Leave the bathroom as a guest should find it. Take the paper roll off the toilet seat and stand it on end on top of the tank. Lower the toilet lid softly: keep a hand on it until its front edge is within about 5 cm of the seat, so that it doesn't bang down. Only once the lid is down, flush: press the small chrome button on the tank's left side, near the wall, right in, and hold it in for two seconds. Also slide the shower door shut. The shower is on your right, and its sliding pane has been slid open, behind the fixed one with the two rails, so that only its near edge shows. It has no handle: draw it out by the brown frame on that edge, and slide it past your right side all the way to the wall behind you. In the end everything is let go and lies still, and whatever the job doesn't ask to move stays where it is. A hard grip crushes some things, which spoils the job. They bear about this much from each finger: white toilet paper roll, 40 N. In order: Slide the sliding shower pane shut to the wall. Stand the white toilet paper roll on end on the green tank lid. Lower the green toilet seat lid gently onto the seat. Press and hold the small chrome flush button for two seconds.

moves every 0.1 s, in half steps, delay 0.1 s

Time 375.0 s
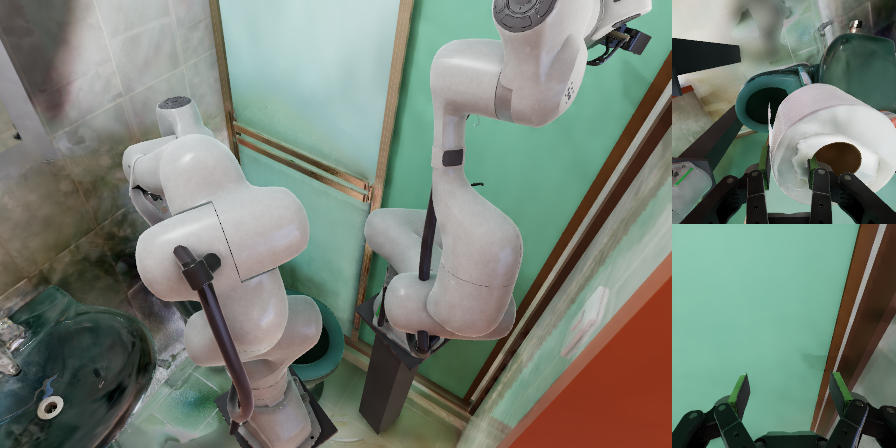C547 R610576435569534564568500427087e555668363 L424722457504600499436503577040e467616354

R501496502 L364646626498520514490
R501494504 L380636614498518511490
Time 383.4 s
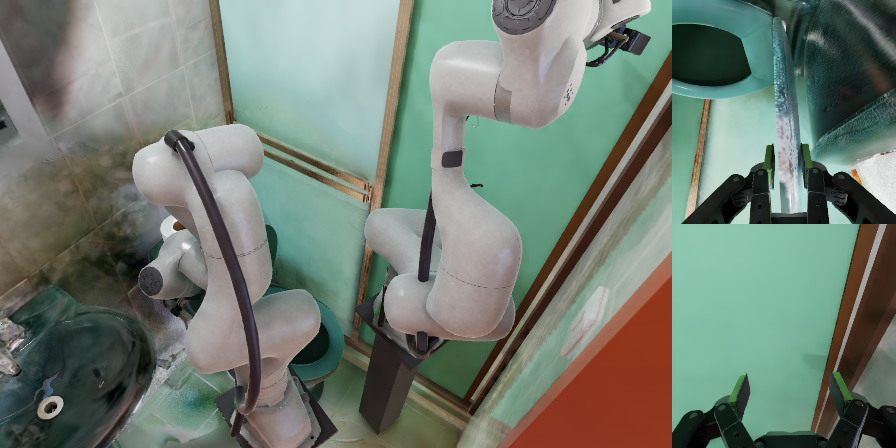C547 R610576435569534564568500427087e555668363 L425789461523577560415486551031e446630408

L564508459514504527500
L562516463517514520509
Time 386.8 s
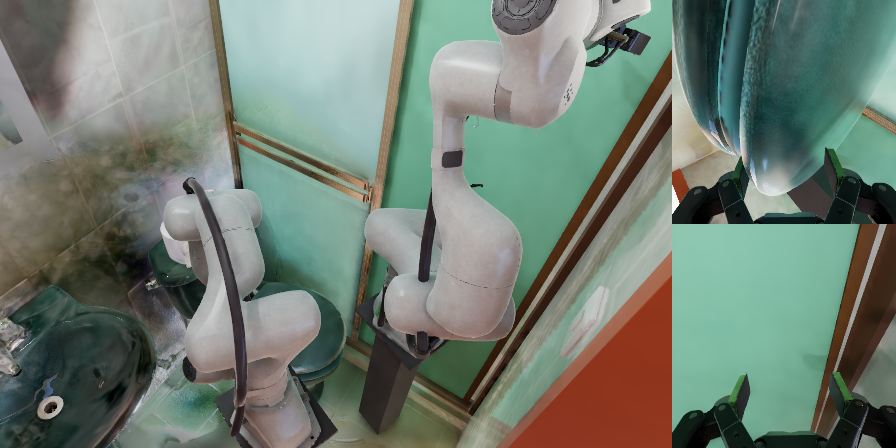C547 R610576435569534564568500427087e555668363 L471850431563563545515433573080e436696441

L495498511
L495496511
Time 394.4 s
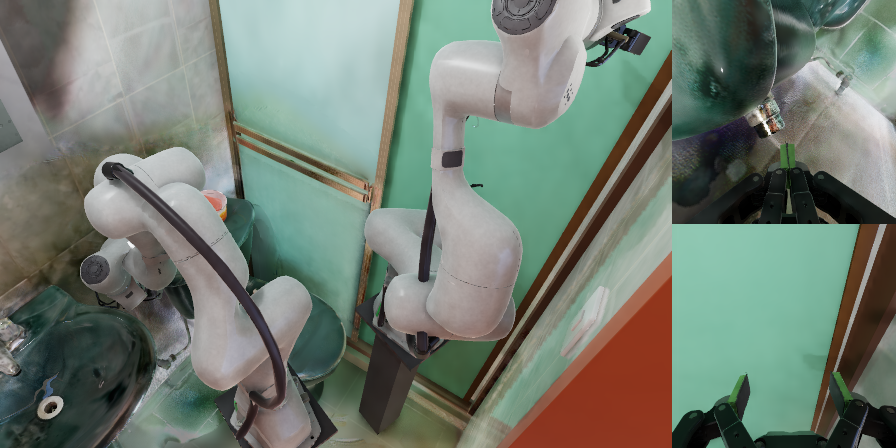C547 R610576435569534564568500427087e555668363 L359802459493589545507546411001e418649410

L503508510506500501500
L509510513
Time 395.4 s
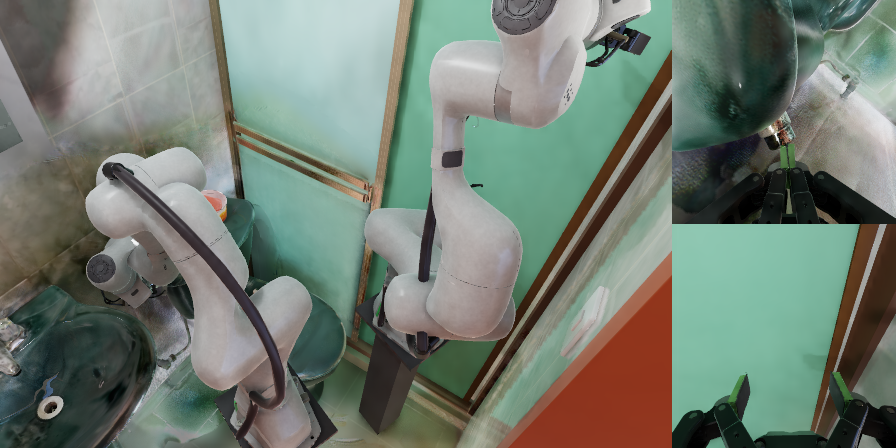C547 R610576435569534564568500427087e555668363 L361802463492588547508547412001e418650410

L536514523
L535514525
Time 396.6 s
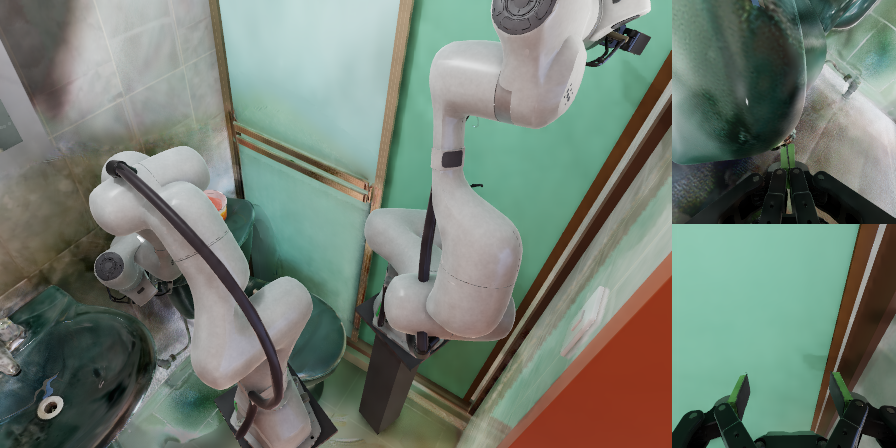C547 R610576435569534564568500427087e555668363 L364803464490588547507547412000e419650412

L516512508
L516512508
L516512508
L516512508
L516512508
L516512508
L516512508
L516512508
L516512508
L516512508
L516512508
L516512508
L516512508
L516512508
L516512508
L516512508
L516512508
L516512508
L516512508
L516512508
L516512508
L516512508
L516512508
L502510496
L488508486
L478500476
L467490467
L476454463
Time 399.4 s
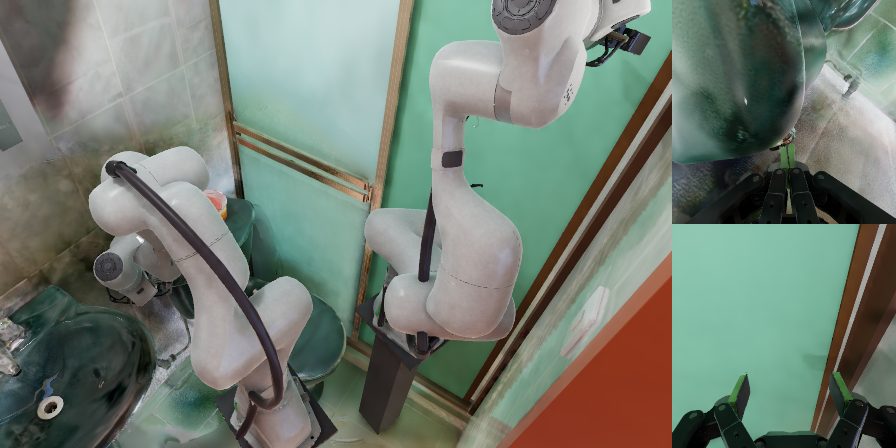C547 R610576435569534564568500427087e555668363 L363803464491588547506547412000e419650411

L491418463
L512382465
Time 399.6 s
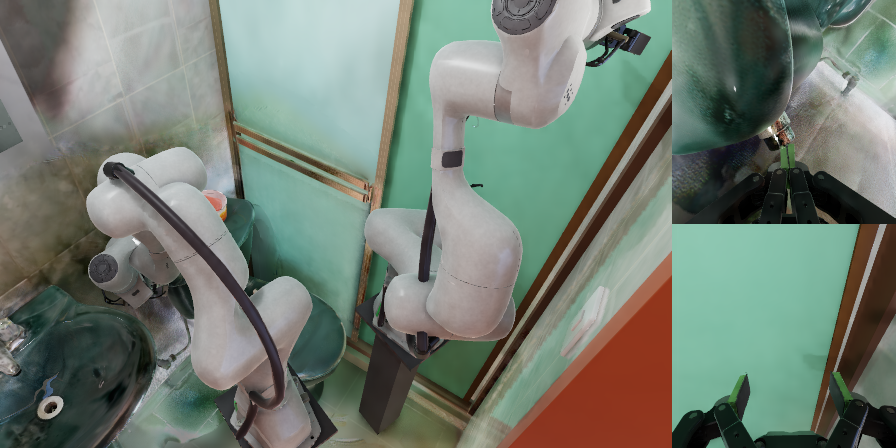C547 R610576435569534564568500427087e555668363 L361802463491588547505547412000e419649410

L524352458500500500500
L535338453499510508536
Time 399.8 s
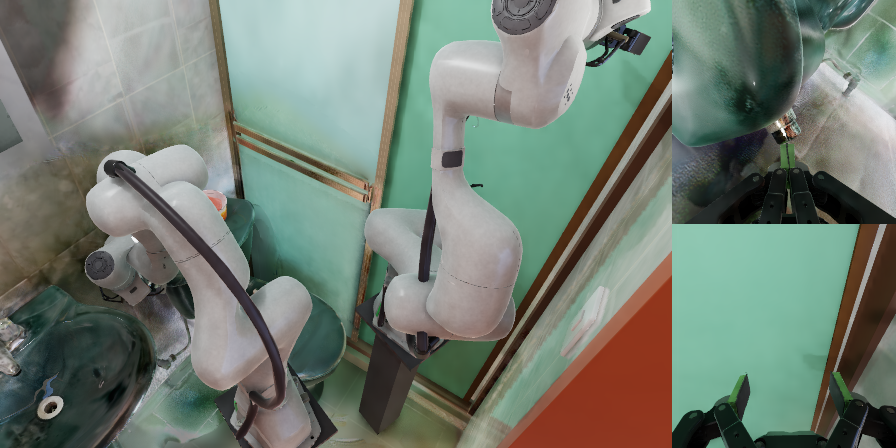C547 R610576435569534564568500427087e555668363 L362797463492588547504548412000e421646408

L542338446494518516536
L548346439491524521540
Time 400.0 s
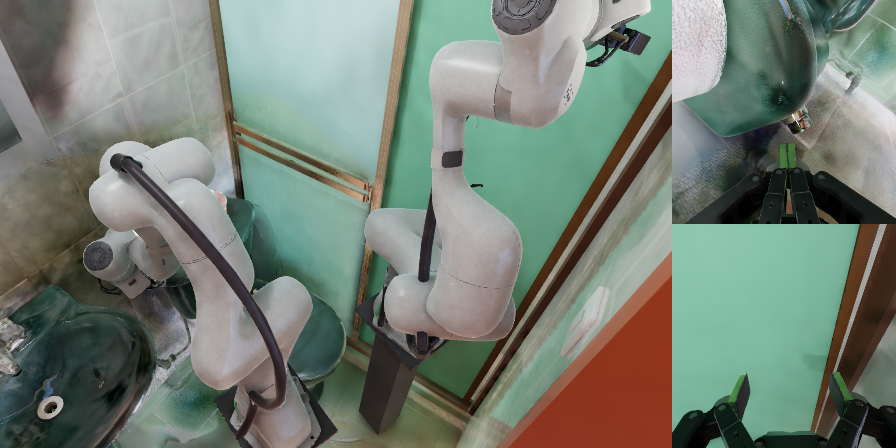C547 R610576435569534564568500427087e555668363 L365787463492587548500548412007e426639405

L548356436489528525540
L539374438490524524540
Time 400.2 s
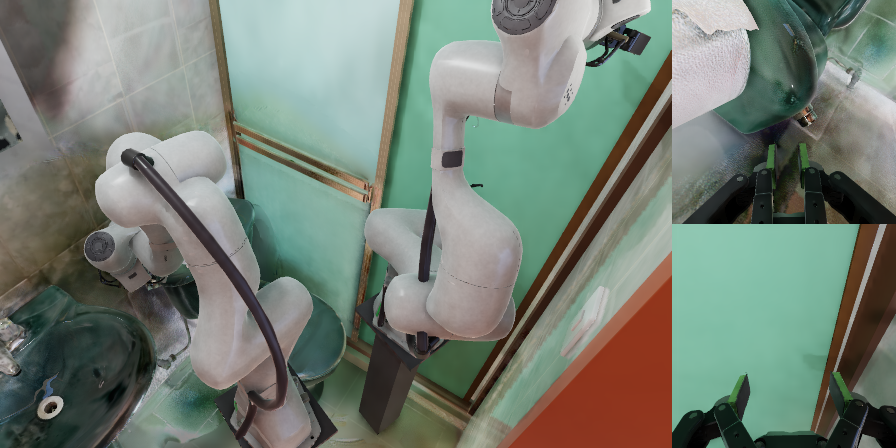C547 R610576435569534564568500427087e555668363 L369777462492588548491547412031e433632400

L532390441491520521540
L515422448493512515539
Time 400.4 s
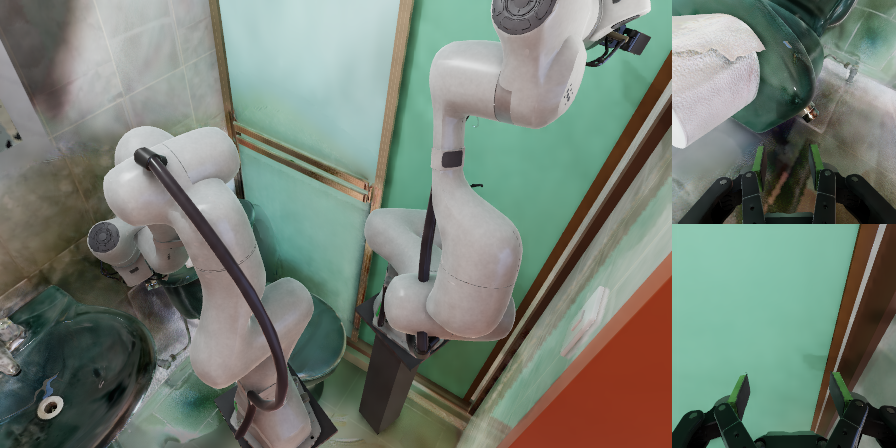C547 R610576435569534564568500427087e555668363 L373769460491588547481545413055e439626396

L499450454494504509527
L488470459495498506515
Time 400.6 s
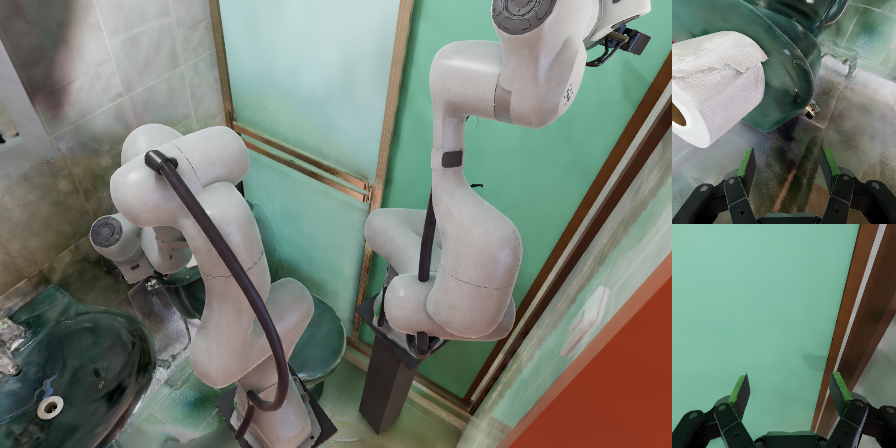C547 R610576435569534564568500427087e555668363 L376765459490588547475543413079e443623392

L482480464495494503500
L480484468495494503500
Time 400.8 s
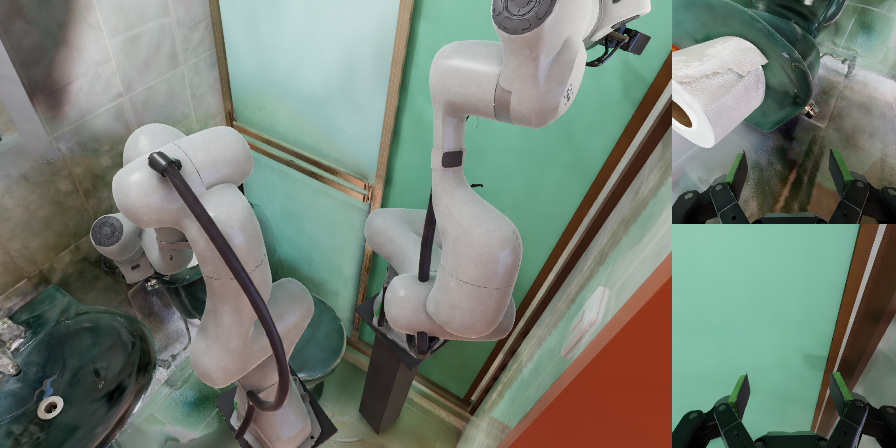C547 R610576435569534564568500427087e555668363 L376764458490588547474543414088e445622391

L478482469496494505500
L479482473498494504500
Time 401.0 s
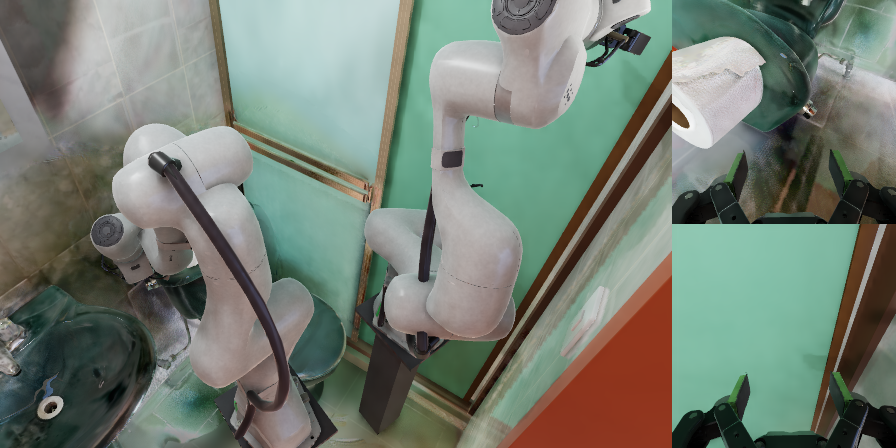C547 R610576435569534564568500427087e555668363 L376764457490588546474542413088e445622391

L485482479
L492486486
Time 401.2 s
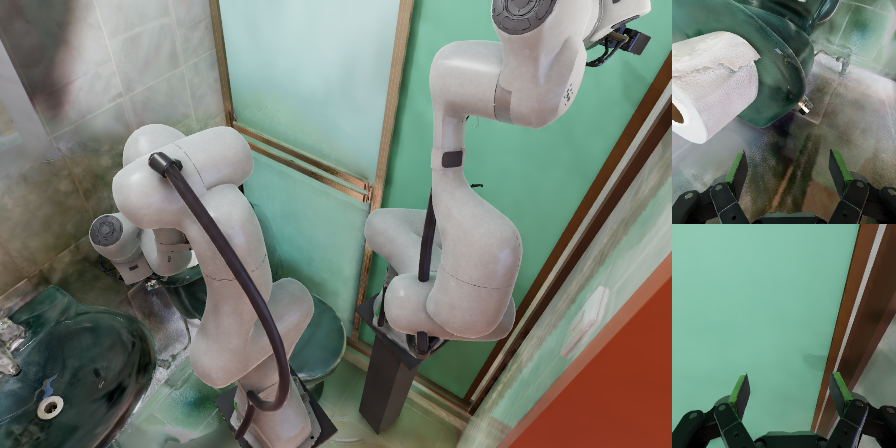C547 R610576435569534564568500427087e555668363 L374763455488589545475541412088e445622390

L498492494
hold
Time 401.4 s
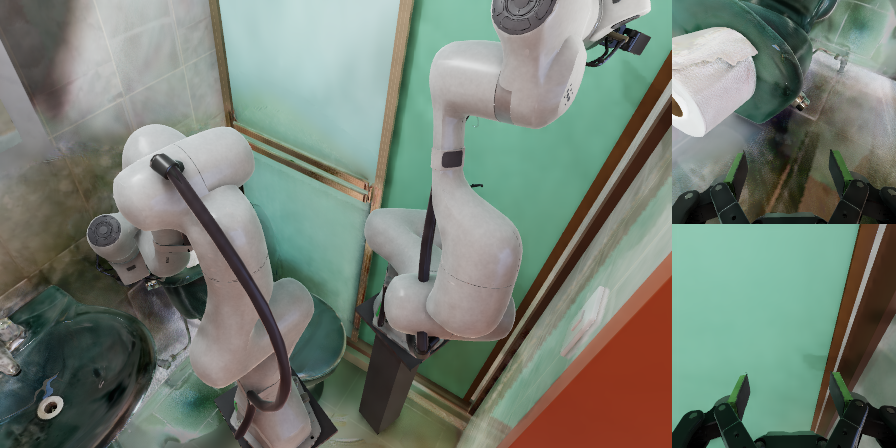C547 R610576435569534564568500427087e555668363 L373761454487589545476541412088e446621389

hold
L501504504
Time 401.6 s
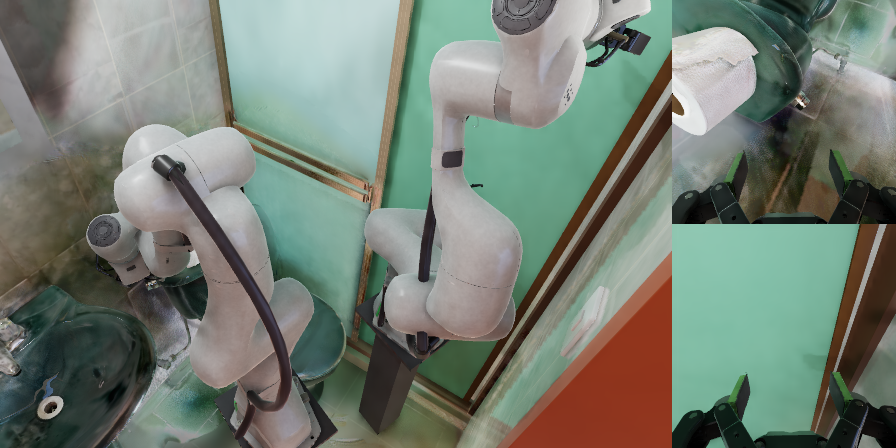C547 R610576435569534564568500427087e555668363 L374761454487588545476541412088e446621388

L501504504
L501504504
L501504504
L501504504
L501504504
L501504504
L501504504
L500504503
L500504503
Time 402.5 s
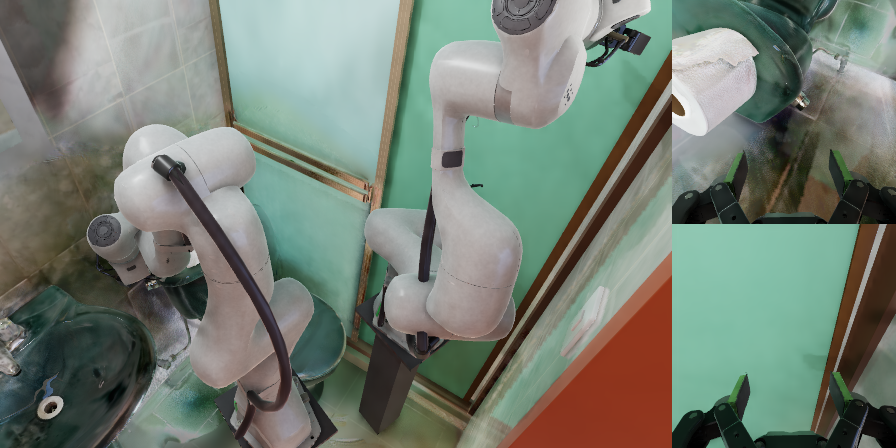C547 R610576435569534564568500427087e555668363 L374761454487588545476541412088e446621388

L498504501
L497504502
L497504502
L497504502
L497502502
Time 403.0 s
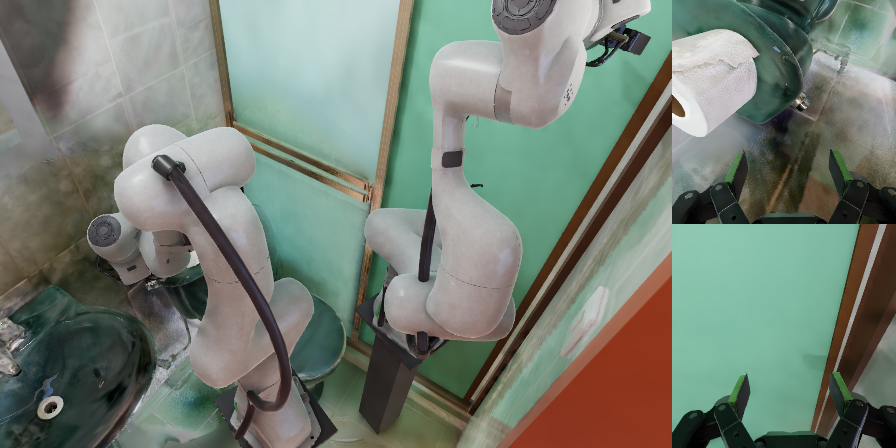C547 R610576435569534564568500427087e555668363 L374761454487589545476541412088e446621388

L497500502
L495498503
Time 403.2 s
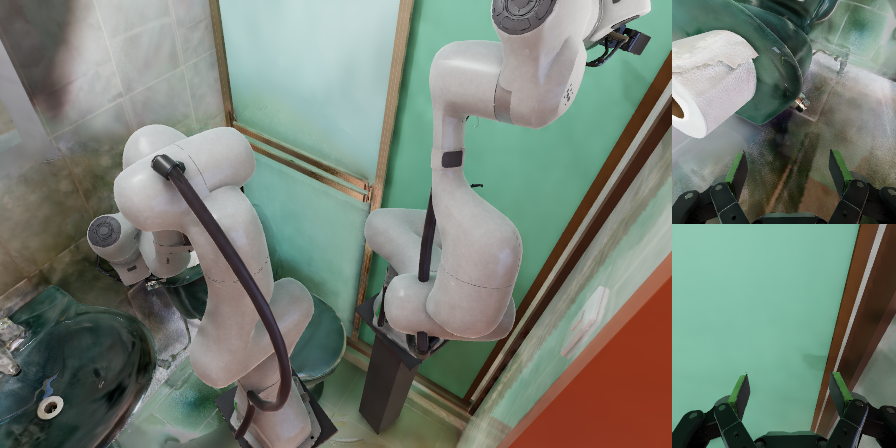C547 R610576435569534564568500427087e555668363 L374762454487589545476541412088e446621389

L495498503
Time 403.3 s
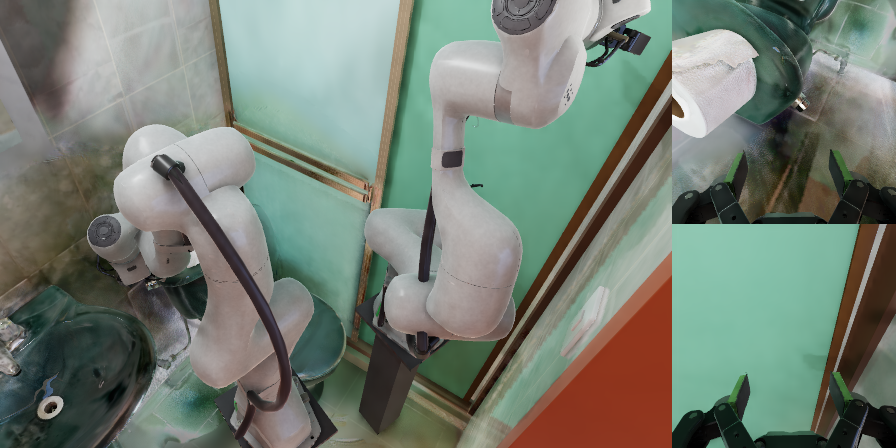C547 R610576435569534564568500427087e555668363 L374762454487589545476541412088e446621389

done
